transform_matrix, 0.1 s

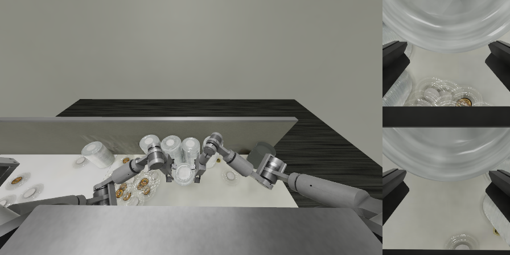R 407 -20 281, 7 18 -98, 100 -1 7, 74. L 409 133 281, 6 -13 -99, -100 0 -7, 74. Base. Camera 105 2 1042, 71 1 -71, 1 -100 0
right matrix: -0.005 0.998 0.068 0.407 0.984 -0.008 0.180 -0.020 0.181 0.068 -0.981 0.281; gripper: 0.074
left matrix: -0.012 -0.998 0.064 0.409 -0.992 0.003 -0.126 0.133 0.125 -0.065 -0.990 0.281; gripper: 0.074
base: 0.000 0.000 0.000

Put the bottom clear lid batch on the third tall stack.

right matrix: -0.008 0.998 0.066 0.438 0.984 -0.004 0.179 -0.036 0.179 0.066 -0.982 0.320; gripper: 0.073
left matrix: -0.007 -0.998 0.062 0.439 -0.992 -0.001 -0.127 0.118 0.126 -0.062 -0.990 0.320
